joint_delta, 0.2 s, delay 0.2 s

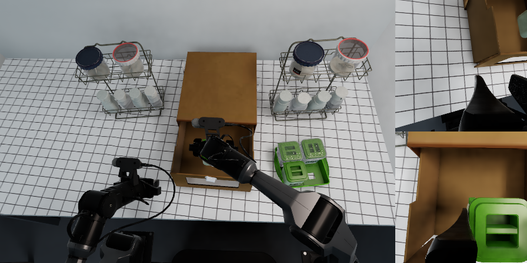R joints 57 112 -103 -20 66 61, 316 55 171, 43 8 -90, 3 -100 -8, 70. L joints -10 45 -37 -14 58 0, 182 239 183, 47 -23 -85, -9 -97 21, 35. Camera 1 7 915, 44 12 -89, 10 -99 -9

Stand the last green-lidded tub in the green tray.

R372289636575497282459 L071640533730334169499
